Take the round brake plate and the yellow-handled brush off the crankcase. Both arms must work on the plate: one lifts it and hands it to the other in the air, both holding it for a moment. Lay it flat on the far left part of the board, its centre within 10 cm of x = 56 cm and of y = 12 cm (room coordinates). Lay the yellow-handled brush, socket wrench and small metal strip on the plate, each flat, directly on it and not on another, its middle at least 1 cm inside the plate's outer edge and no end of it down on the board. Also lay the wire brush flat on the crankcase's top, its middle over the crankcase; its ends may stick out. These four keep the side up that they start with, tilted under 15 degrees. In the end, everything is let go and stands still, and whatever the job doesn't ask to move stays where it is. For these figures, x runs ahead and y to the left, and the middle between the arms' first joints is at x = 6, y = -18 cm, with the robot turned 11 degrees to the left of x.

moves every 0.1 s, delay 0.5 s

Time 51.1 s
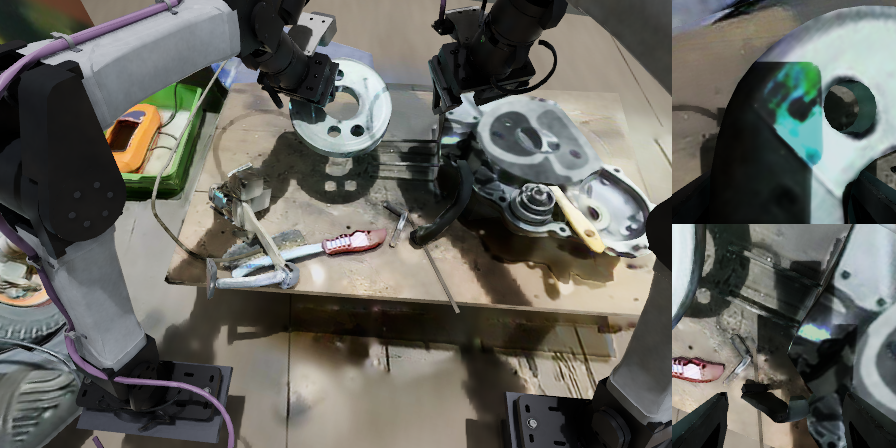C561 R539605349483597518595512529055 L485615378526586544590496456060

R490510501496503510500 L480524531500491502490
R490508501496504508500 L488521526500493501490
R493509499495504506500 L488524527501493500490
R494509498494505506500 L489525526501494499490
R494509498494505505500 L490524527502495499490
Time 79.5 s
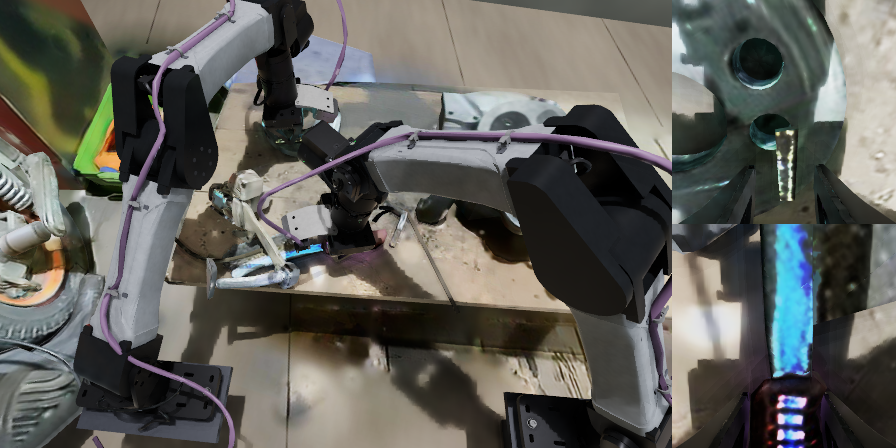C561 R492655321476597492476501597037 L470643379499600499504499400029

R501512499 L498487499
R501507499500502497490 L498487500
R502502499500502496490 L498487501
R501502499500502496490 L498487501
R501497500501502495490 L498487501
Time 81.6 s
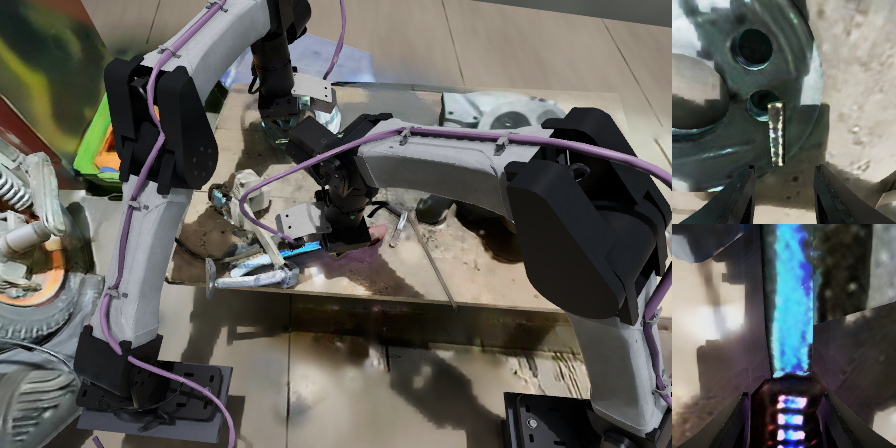C561 R492651321482598494476501597037 L469638377499600498504498400029

R501494501 L500494501
R502494501 L500494501
R502494501 L500495501
R501494501 L500495501
R501494502 L500497501
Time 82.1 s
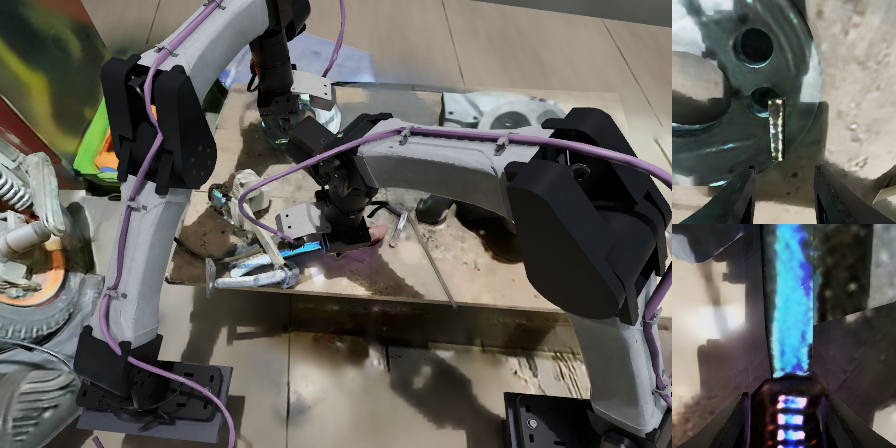C561 R492651321483598494477502597037 L469636377499600498504498400029

R501494501 L500497501
R501495502 L500497501
R501495502 L500497501
R502495502 L500497501
R502495502 L500497501
R501495502 L500497501
R501495501 L500497501
R501495502 L500497501
R501495502 L500497501
R501495502 L500497501
R501495502 L500498501
R501495502
R501495501
R501496501
R500497501
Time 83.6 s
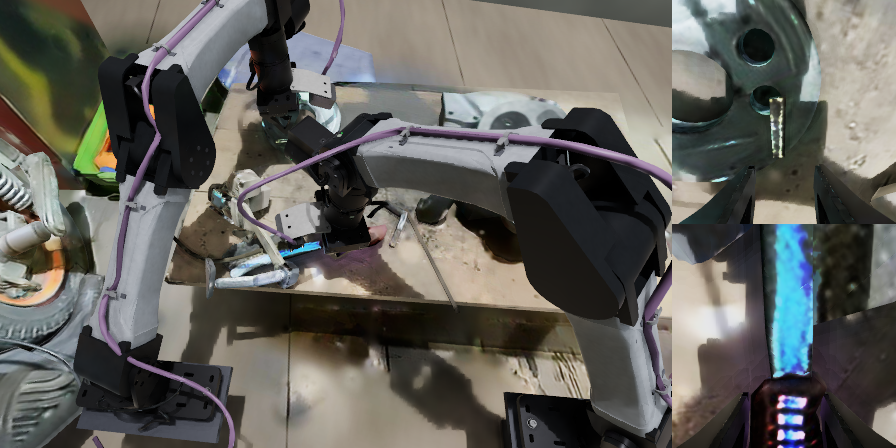C561 R492651321483598494477502597037 L469635377500600499505499400029

R500497501
R508496501501502500490
R515495500501504500490
R523494499501507499490
R529492497501509499490
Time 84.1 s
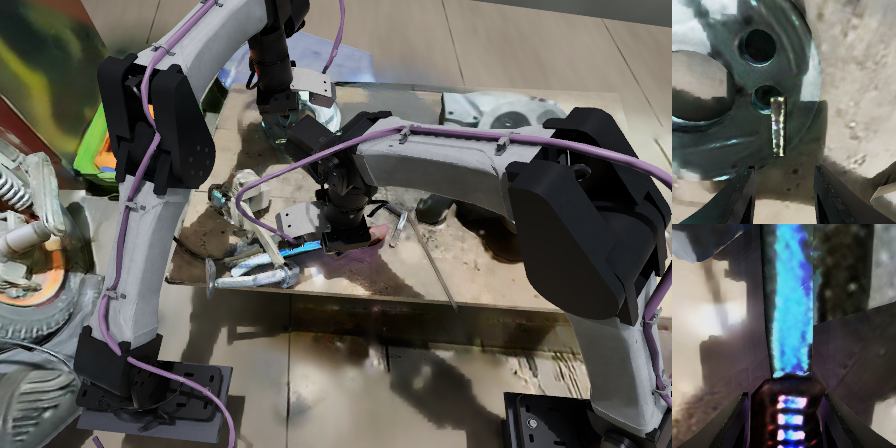C561 R493651321484599494478502598037 L470635377500600500505500400029

R533490495500511498490
R533489493501512498490
R532488491501513498490
R531487489501515499490
R533487488501516499490
R535487487501517500490
R537482486501518502490
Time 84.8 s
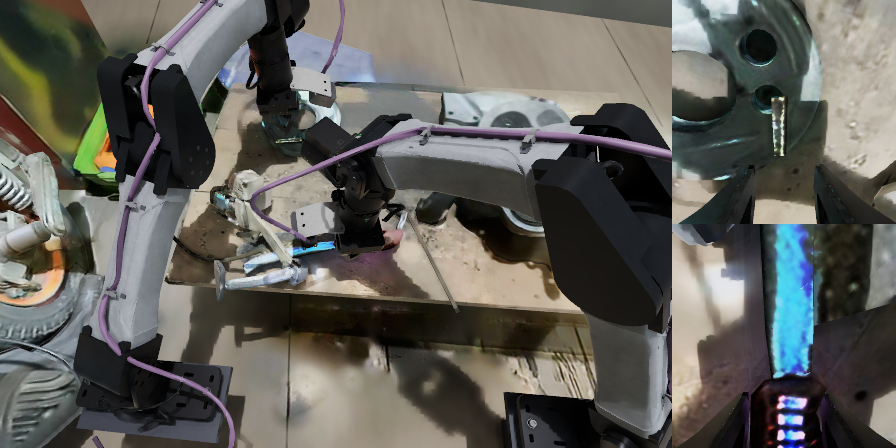C561 R501650319485599496489502599037 L470635377500600500505500400029

R537476487502520504490
R531459491503519507490
R523445493504518510490
R521436497504516510490
R523435496502514508490
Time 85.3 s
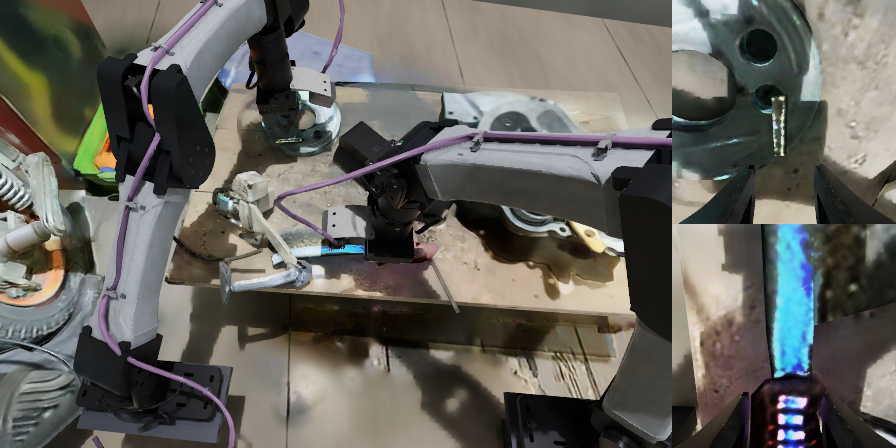C561 R513647314488599498507503600037 L469635377500600500505500400029

R528437502500513506490
R531437508500512505490
R534452514500510504490
R534466516499508503490
R533478516499506503490
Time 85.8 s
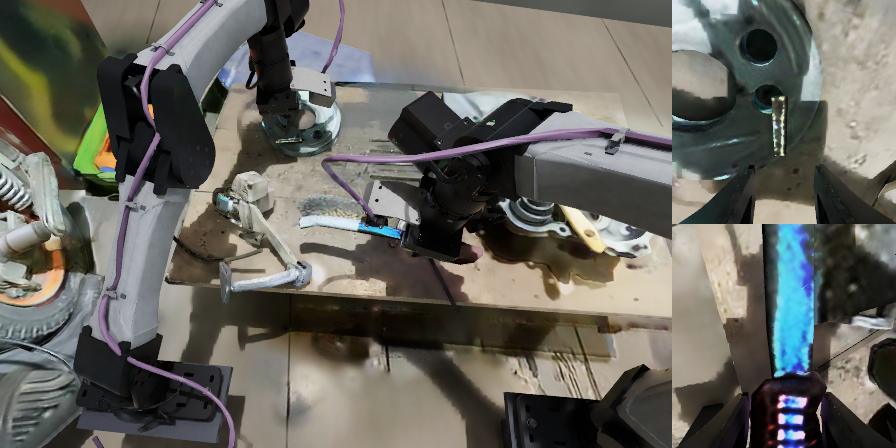C561 R526627311482598506531500595037 L469635377500600500505500400029

R521486511500502503490
R519492516500501503490
R520497522500501503490
R524497530501502503490
R519498525502501503490
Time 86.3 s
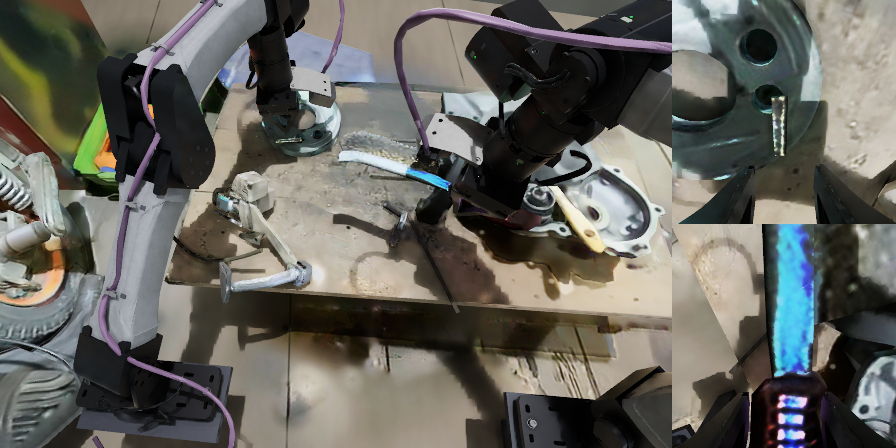C561 R540609318481598510549500587037 L469635377500600500505500400029

R517498524503500503490
R518497526503500504490
R524497533504501504490
R519498527504501503490
R519500526503500503490
